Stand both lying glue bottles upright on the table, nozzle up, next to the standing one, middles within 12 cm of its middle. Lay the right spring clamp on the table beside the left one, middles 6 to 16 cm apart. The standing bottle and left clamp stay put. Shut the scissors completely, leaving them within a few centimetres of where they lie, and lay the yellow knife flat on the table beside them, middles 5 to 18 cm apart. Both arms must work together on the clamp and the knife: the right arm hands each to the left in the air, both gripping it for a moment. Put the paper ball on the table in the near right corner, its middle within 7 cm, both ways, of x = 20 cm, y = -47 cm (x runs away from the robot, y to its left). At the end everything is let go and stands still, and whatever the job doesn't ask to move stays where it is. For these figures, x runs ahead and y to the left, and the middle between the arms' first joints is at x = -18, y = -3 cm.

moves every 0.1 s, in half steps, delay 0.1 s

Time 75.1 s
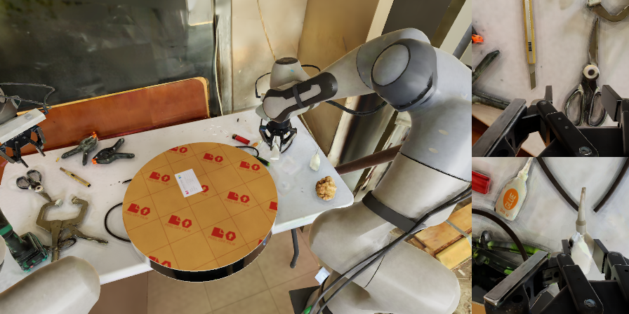C547 R541705446502600495598497483031e587577361 L336691417512599491445499416057e381577326

R548464523530534465490
R546466531530536465490
R542466536530538465490
R540462537530538465490
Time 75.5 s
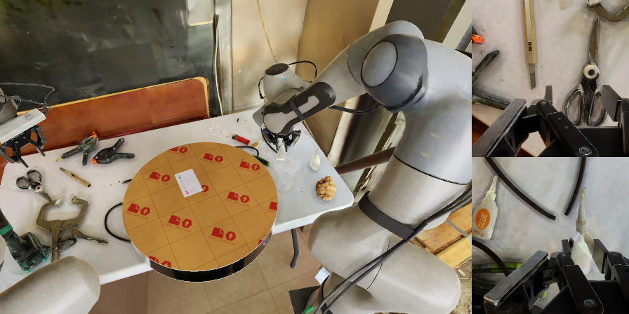C547 R548705445519598506592485465031e581571357 L336691417512599491445499416057e381577326

R540460537528538464490
R542458536528538464490
R544454538529538462490
R543452542529540462490
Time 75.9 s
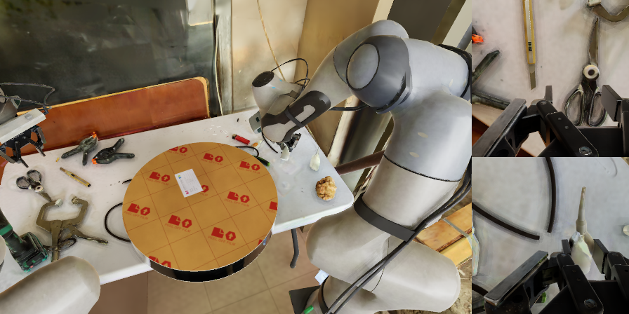C547 R553705446536593513580477445031e575571357 L336691417512599491445499416057e381577326

R542452544529540462490
R539454548528540464490
R535460548528540464490
R533466548528540464490
